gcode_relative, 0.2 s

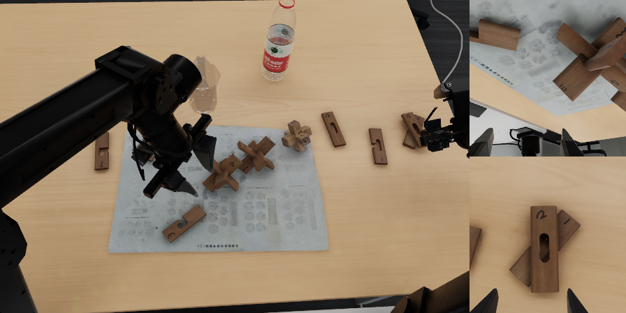R 372 -451 73, 51 10 -85, 18 -98 -1, 45. L 260 31 117, -27 -41 -87, 83 -56 1, 45. Camera -1 4 704, 46 -5 -88, -5 -100 3

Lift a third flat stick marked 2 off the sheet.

T1 G91 G1 X0.0 Y0.0 Z0.0 A0.0 B0.0 C0.0 S46.5
T2 G91 G1 X-6.5 Y2.8 Z-10.5 A11.9 B1.3 C16.8 S46.4
